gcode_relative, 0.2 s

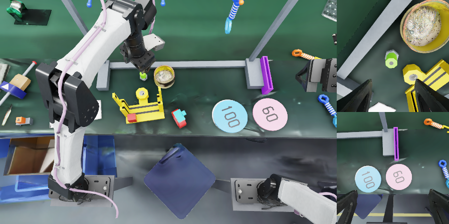R 281 -351 294, 45 3 -89, 0 -100 -3, 90. L 421 118 110, 1 0 -100, -71 -71 -1, 54. Camera 55 3 715, 30 2 -95, 2 -100 -2

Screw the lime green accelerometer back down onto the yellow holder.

T2 G91 G1 X-0.4 Y0.0 Z-2.5 A0.0 B0.0 C0.0 S54.8
